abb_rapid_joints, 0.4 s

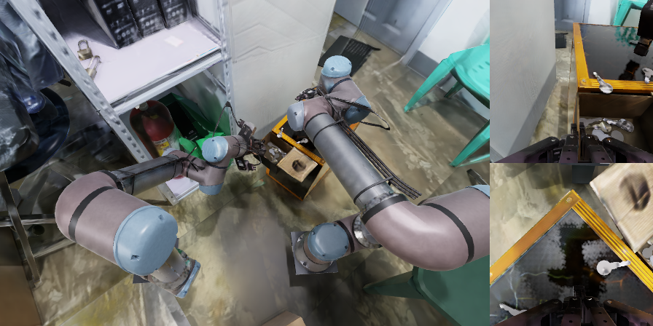R joints -74 -79 -113 -79 90 14, 419 -331 435, -1 -1 -100, -3 100 -1, 0. L joints -117 -96 -132 3 74 -169, 401 -127 388, 48 -55 -69, -71 -70 6, 4. Camera -144 -40 1262, 46 -2 -89, -5 -100 -1
T_ROB_R: MoveAbsJ [-74.4,-78.7,-113.0,-79.1,90.2,14.5], vmax, fine, tool0;
T_ROB_R: g_MoveTo 0.0;
T_ROB_L: MoveAbsJ [-117.5,-95.7,-132.0,2.7,74.3,-168.9], vmax, fine, tool0;
T_ROB_L: g_MoveTo 3.7;

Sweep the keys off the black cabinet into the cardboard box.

T_ROB_R: MoveAbsJ [-71.1,-72.2,-117.9,-80.2,90.4,32.8], vmax, fine, tool0;
T_ROB_L: g_MoveTo 0.0;
